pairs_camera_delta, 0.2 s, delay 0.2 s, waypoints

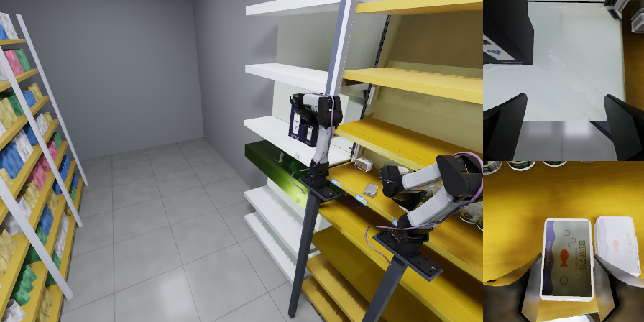R 751 190 1003, 88 21 43, 30 44 -84, 52. L 450 -205 1390, 75 31 58, 45 40 -80, 87. Camera 719, 0 -87 -49

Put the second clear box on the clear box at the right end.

R: position x=+23 y=+15 z=-28 rotation rx=+0.1 ry=+0.6 rz=-0.1 grip=-14 | L: position x=+0 y=+0 z=+0
